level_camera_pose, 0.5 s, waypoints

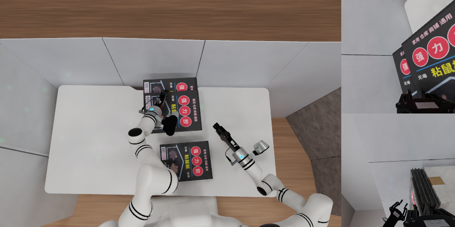R 199 1095 232, -63 0 78, 0 100 0, 27. L -26 1065 370, 27 63 73, -22 78 -59, 25. Camera 1372, 0 97 26, 100 0 0
R550774308437500578500600500027 L494766343527563573478578441025

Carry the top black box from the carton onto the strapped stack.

R543775307437500578500600500026 L468768316563519576491598483026
